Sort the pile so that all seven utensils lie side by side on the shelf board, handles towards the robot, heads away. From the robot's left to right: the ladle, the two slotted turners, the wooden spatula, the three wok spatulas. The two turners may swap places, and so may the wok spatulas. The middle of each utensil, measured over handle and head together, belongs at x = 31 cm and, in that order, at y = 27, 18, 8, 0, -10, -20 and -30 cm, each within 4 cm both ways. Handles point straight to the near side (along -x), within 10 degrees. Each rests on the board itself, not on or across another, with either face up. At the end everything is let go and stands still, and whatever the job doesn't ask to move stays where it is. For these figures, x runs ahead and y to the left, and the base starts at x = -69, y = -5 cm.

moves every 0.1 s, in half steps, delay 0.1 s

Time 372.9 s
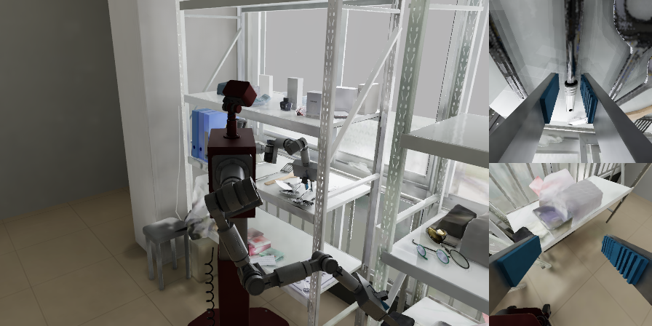C520 R629736507574568500501498400074e510695500 L589704704521593529418501558026e539650732 E550546

L500512500
L500506500
hold
L500500500500500500474
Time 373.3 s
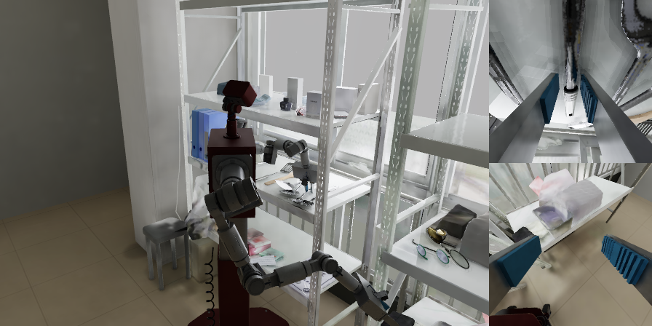C520 R629736507574568500501498400074e510695500 L589706704521593529418501558026e538651733 E550546

L500500500500500500474
L500502500500500500486
L500500500500500500486
L500500500500500500487
L502496496
L503492495
L502484499
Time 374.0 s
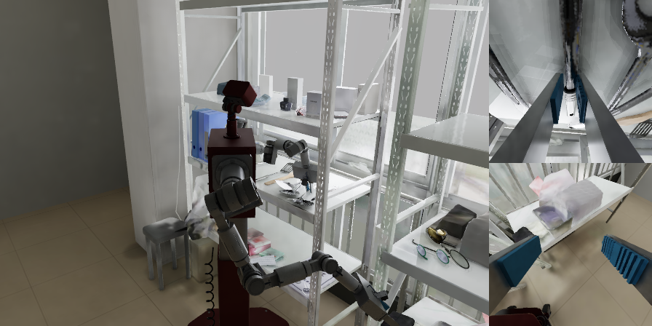C520 R629736507574568500501498400074e510695500 L589706704521593529418501558015e539651732 E550546

L500476500
L500462500
L502450499
L502454499
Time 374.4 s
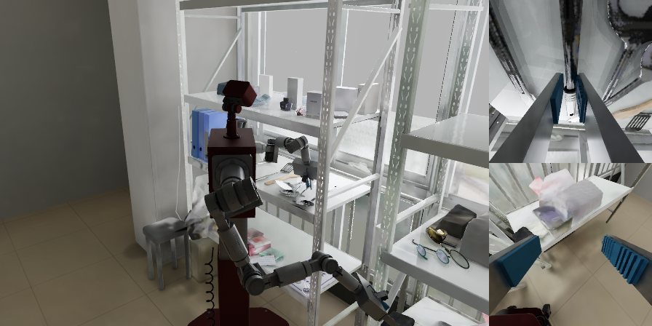C520 R629736507574568500501498400074e510695500 L589700704521593530418500557015e540649732 E550546

L500462500
L500480500
L501494502
hold
